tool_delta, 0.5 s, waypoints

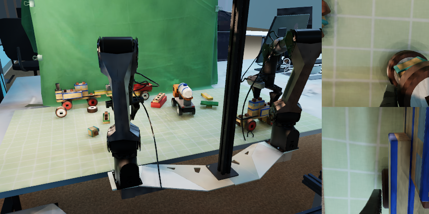R 450 388 1072, 1 100 1, -43 0 90, 84. L -142 407 949, -9 96 25, 93 0 36, 51. Camera 499, 0 36 93, 100 0 0

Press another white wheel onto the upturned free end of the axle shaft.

R500500500499500501499 L499498508500500500488
